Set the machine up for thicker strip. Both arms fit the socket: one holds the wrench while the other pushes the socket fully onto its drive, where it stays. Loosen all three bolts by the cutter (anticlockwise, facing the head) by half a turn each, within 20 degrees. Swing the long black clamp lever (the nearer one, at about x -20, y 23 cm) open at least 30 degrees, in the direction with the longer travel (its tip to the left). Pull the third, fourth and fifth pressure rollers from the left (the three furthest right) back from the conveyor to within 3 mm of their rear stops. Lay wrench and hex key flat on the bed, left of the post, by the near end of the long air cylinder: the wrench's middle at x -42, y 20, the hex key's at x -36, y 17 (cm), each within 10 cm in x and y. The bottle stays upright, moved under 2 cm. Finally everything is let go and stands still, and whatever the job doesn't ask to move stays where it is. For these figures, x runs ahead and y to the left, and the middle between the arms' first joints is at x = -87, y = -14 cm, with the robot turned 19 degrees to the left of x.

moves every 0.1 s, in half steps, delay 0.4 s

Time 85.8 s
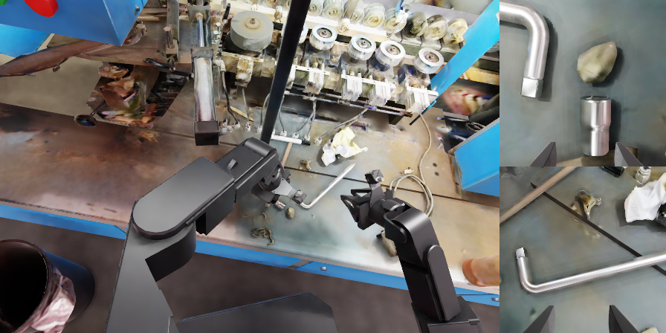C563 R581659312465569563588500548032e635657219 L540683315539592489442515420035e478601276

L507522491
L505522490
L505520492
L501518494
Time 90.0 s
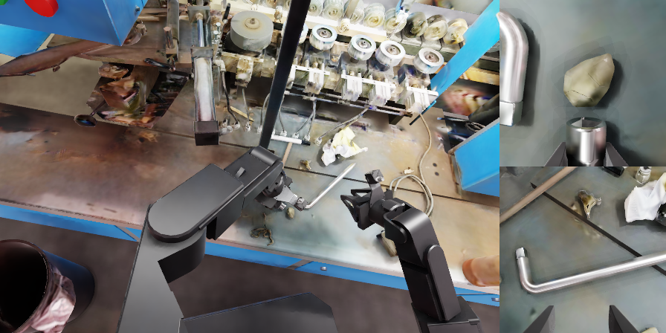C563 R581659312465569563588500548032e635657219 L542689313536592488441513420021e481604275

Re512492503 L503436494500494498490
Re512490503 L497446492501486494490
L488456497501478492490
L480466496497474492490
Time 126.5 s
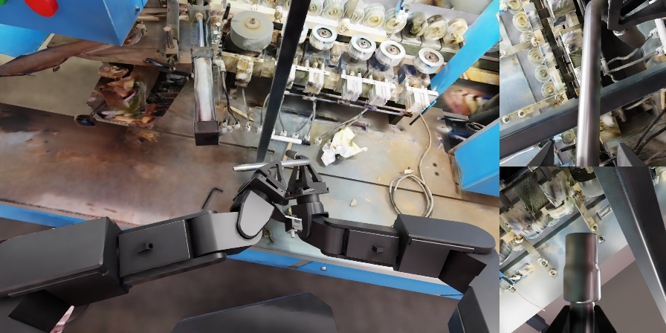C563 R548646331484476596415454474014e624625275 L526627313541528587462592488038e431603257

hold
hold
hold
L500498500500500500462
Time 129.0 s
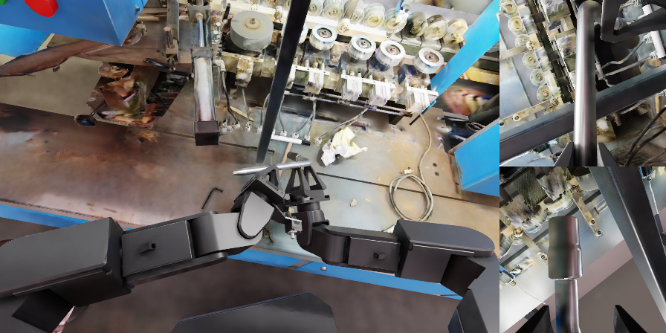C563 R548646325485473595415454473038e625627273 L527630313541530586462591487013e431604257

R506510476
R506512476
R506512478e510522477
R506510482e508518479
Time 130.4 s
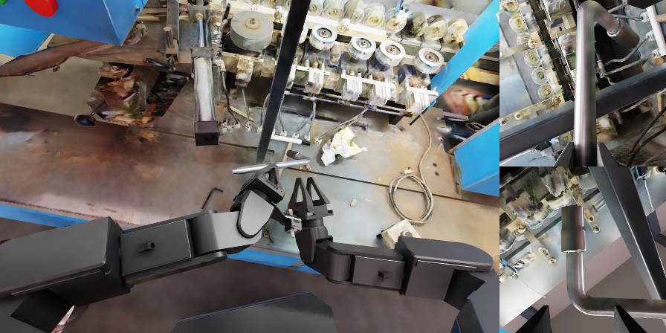C563 R550648317484473595415454473038e628634267 L527629314541529587462592487013e431604257

hold
R508494505493496513500 L484480495493492489490
R513486507487492529500 L469458489486486479490
R525474510487492533495 L461442484486484473490
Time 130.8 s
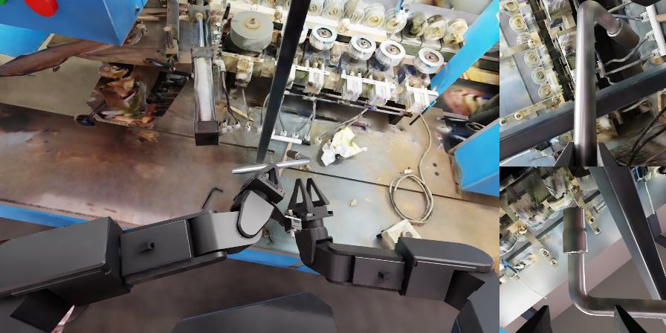C563 R550649317484474595415454474038e629634267 L527629314541529587462592487013e431604257

R523472512487490533495 L461442484486482473490
R521472512487490533493 L465446483484484472490
R521474512487492533500 L465444483484484472490
R521472510487492533495 L461444486486482473490
R519474510487490533500 L461442488488482475490
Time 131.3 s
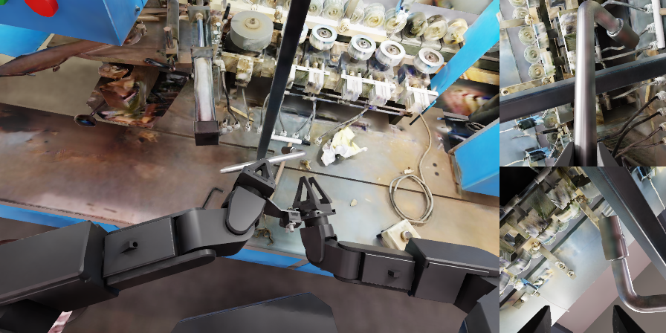C563 R552648318482481597428436474035e633632264 L520621312535532588477594475013e426603254

R521474512487490533495 L459448492488482475490
R523476512487492533500 L458448494488480475490e482500480
R521474512487492531495 L452452498488478475490e484500482
R519474510487492531500 L454454500490478475490
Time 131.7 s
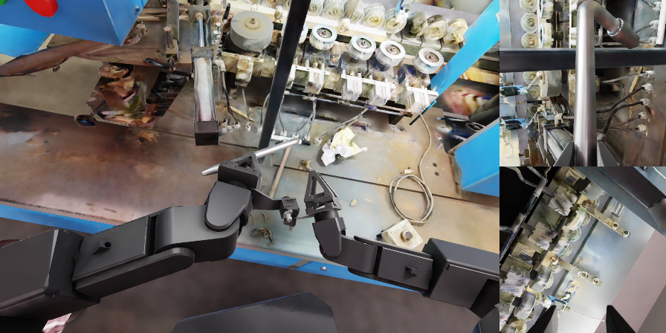C563 R555644319478488597448418478028e640628261 L512611309530537588500592462013e422602250

R521472512489492533494 L450464500488476477490
R521474512487490533500 L449460504490476479490
R521476514487492531495 L449458509492476479490
R523474516487494531500e518494478 L447460513492474479490
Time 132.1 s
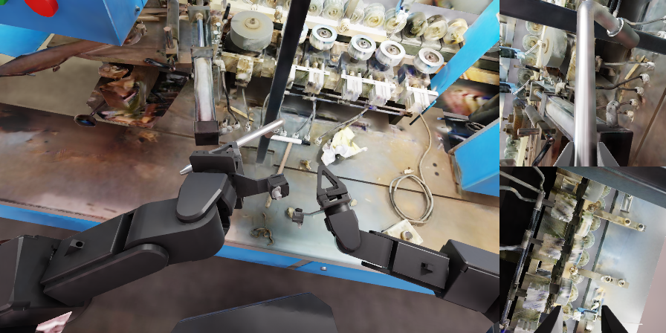C563 R559640321473494596471405486022e646625257 L503601309522540589523587455013e418601246

R519476516485492531495 L450470526490472481490e488462495
R521476516487494533500 L454474538491472483490e492454501
R520474518487494531500 L459484555493472491490
R518476520485494531500 L468500563491474491490
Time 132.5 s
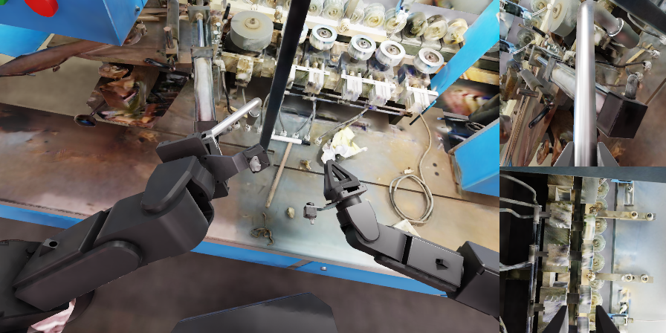C563 R562636323467497594496400496015e650622254 L492593309513544589543578455013e415598244

R518478522488496527500 L487512577491476493490
R516478522488496525500 L506508585496480498490e540464548
R513484517492498519500 L512508567496486500490e533456539
R514482521492500517500 L504510567496486504490
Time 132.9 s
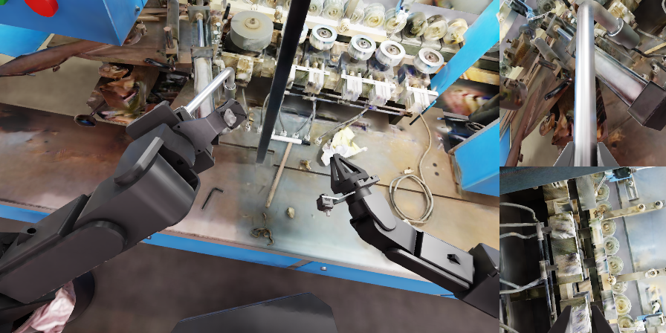C563 R564632325461501592520403509011e653621251 L483586315501546589560571462013e415592244

R514486525486498521500 L501514574496484502490
R514482525492498517500 L508516573498486502490
R517476530492500517495 L508514571498488502490e541472536
R515476533488500521495 L503512577498488502490e541468534
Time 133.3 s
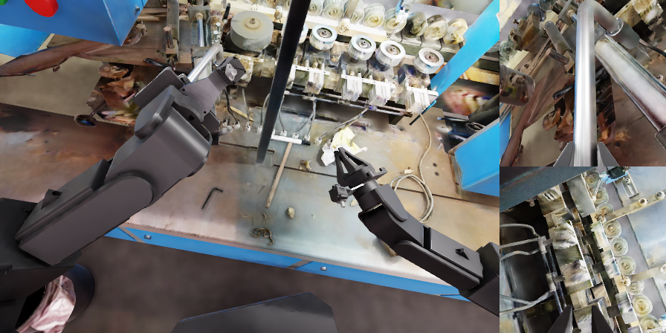C563 R565628327456502590537409520011e654619250 L482586328491548587566569470013e420587251

R515472533494500518500 L500510566498490502490
R513464537494502520500 L502518568496494500490
R511466539488500523500 L501524574
R507464537494500518500 L500520562
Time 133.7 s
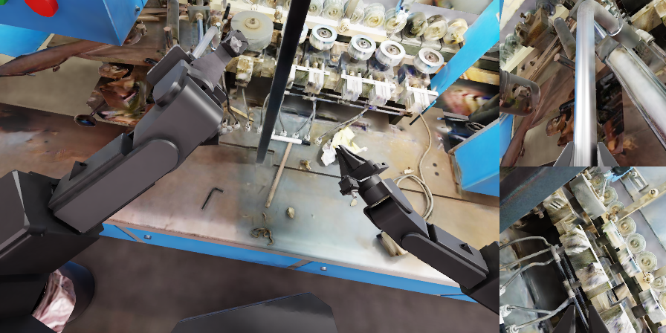C563 R565628329452506588549419532005e655619249 L482587340483547586568569476013e426584256

R508462541494502518496 L498518562
R502468542486500523500 L500518570498502502490e538482523
R503466538492502517500 L505518559
R498462542492502519500 L499518558
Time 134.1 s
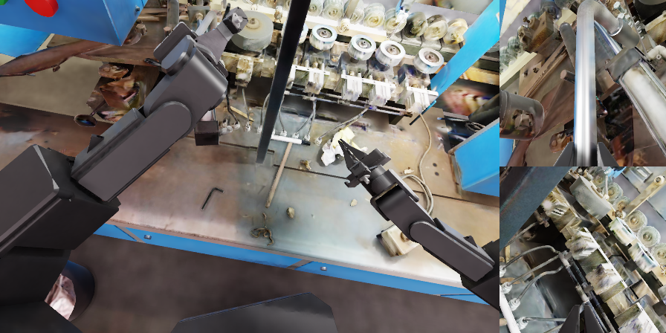C563 R566625333449507586559431541003e655618250 L481588353480547586569569478013e432582261

R494466546484500525500 L498520570498502502490
R496464546490502517500 L499518560
R498460548490502517500 L497520558496500500490
R494466550482502522500e473514528 L496520568
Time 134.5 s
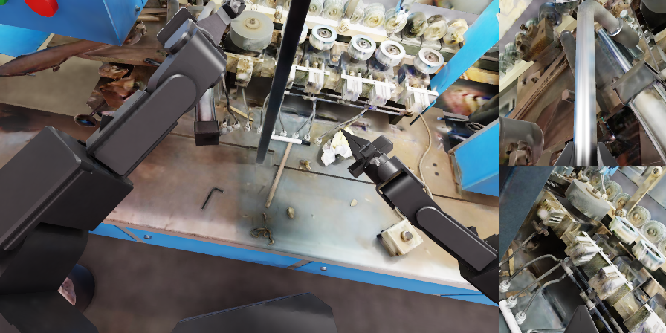C563 R566622337447510584567443549000e654618251 L480590364481547586569569477013e438579265

R496464548490504517500e474514526 L497516558
R492460547488502521500 L498518550
R491464553480500526500 L497520552498500502490
R492452566479502530500 L498524550
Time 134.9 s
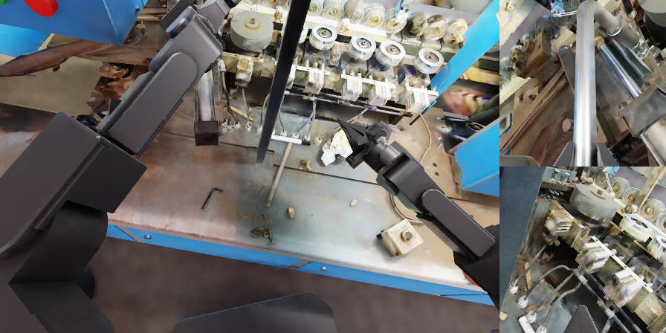C563 R564619342443514581572460557000e651619255 L480592375484547587568569475013e445578268

R488454563477502530500 L496526542
R492458564477502528500 L496518524
R490458561477500528500 L493508509
R490456563477502528500 L498500504
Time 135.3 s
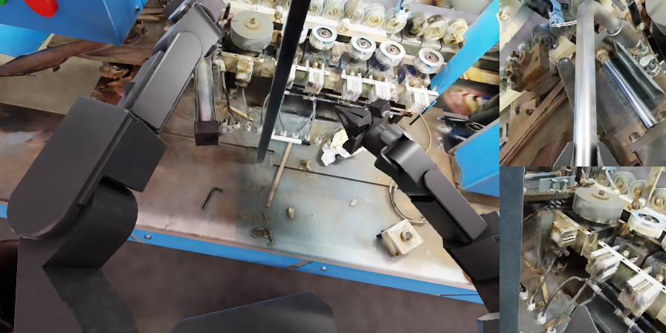C563 R561615349440516578576481562000e646621260 L480595385485548587568568474013e455575272

R490456563475502528500
R486458561475500530500
R488460561475502528500 L504498502
R485466559473502528500 L508500503
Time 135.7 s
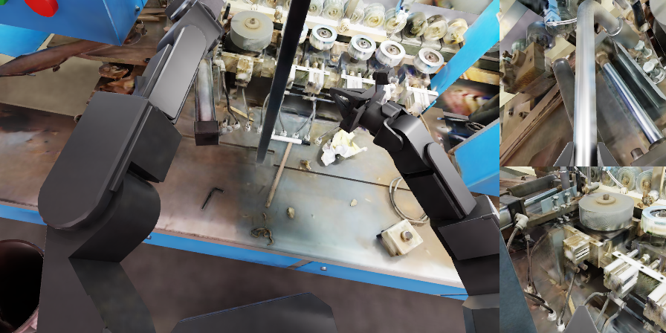C563 R558611358435519573576508565000e639621267 L479597389484549586569567474013e461574274

R479466556473502528500e440496543 L508500501
R473470556473504528500e436494542 L508500501
R467472553471502528500
R465476551470502523500
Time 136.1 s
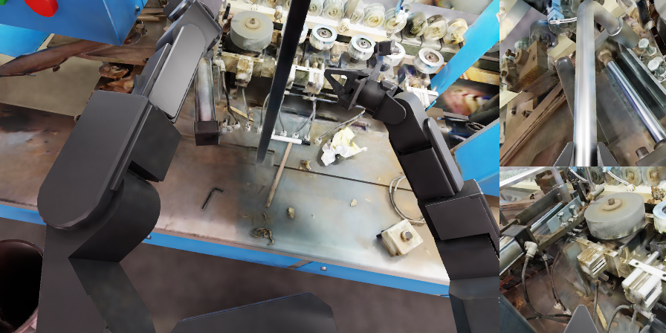C563 R554606366430520568570535562000e631621274 L478597389483549586569568475013e462574274

R465474551470504525500
R456480546470502523500
R450488544468502521500
R448488544466504523500
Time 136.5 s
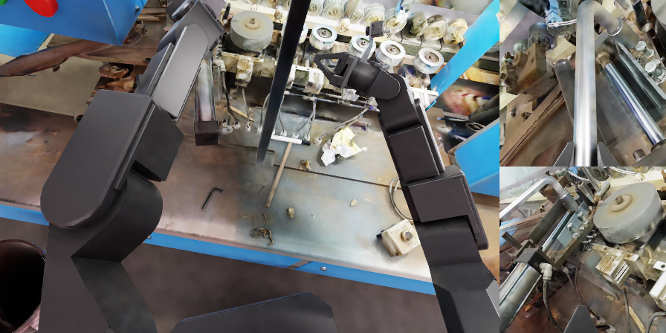C563 R548604374426522564562559552000e620620280 L479597389484549586568568474013e462573274

R448486544466504523500
R452488540470502519500
R459488534474502516500
R469492529479502514500
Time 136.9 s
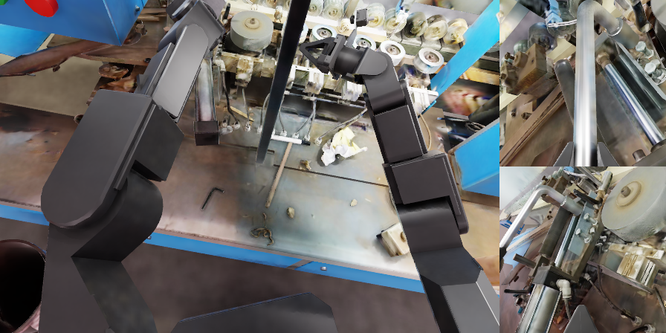C563 R540604381424525559553578535000e609616287 L480597389483549586568568474013e462573274

R482490520487502509500
R482488516489502507500
R480486516489502507500
R476482516489500509500
